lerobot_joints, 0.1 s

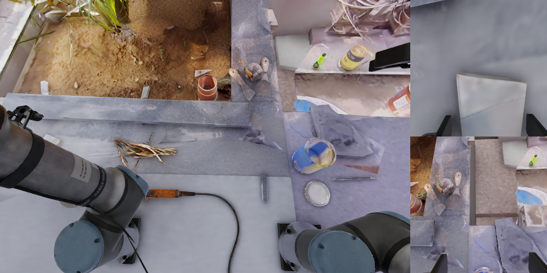R joints -73 -53 -112 -76 83 15, 374 -363 432, 48 2 -88, 0 -100 -2, 88. L joints -25 -104 -128 -37 90 76, 309 648 10, -1 -1 -100, -21 -98 1, 82. Camera 76 2 767, 37 3 -93, 4 -100 -1
{"right_j1.pos": -72.8, "right_j2.pos": -53.1, "right_j3.pos": -112.3, "right_j4.pos": -76.5, "right_j5.pos": 82.7, "right_j6.pos": 15.4, "right_grip.pos": 100, "left_j1.pos": -25.3, "left_j2.pos": -104.4, "left_j3.pos": -128.3, "left_j4.pos": -37.4, "left_j5.pos": 90.2, "left_j6.pos": 76.5, "left_grip.pos": 94}

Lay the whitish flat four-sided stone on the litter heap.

{"right_j1.pos": -72.8, "right_j2.pos": -53.1, "right_j3.pos": -112.3, "right_j4.pos": -76.5, "right_j5.pos": 82.7, "right_j6.pos": 15.4, "right_grip.pos": 100, "left_j1.pos": -25.3, "left_j2.pos": -104.3, "left_j3.pos": -128.3, "left_j4.pos": -37.6, "left_j5.pos": 90.2, "left_j6.pos": 76.5, "left_grip.pos": 47}
